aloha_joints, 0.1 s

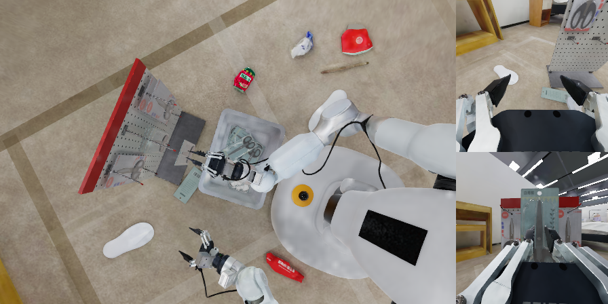R joints -34 74 -38 81 7 24 63, 585 10 464, 91 4 41, 4 -100 1, 19. L joints 57 -20 15 -112 -65 -10 -37, 505 324 309, 90 0 -43, 0 -100 0, 95. Camera 465 -18 1184, 1 -4 -100, -93 -37 0
[0.993, -0.349, 0.266, -1.961, -1.143, -0.168, -0.649, 0.99, -0.587, 1.297, -0.662, 1.415, 0.115, 0.420, 1.104, 0.20]

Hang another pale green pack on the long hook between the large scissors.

[0.993, -0.349, 0.266, -1.961, -1.143, -0.168, -0.649, 1.00, -0.569, 1.312, -0.656, 1.378, 0.130, 0.437, 1.089, 0.06]
